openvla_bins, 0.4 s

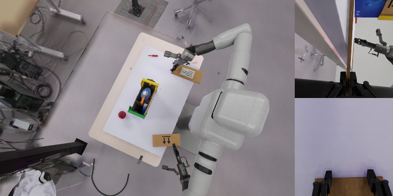R 211 -261 1296, -24 8 97, 37 -91 17, 56. L 199 356 1190, -29 -91 31, -4 -31 -95, 6. Camera 1240, 0 -19 -98

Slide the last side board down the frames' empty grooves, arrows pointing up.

128 128 128 128 128 128 198 128 126 120 127 128 129 0
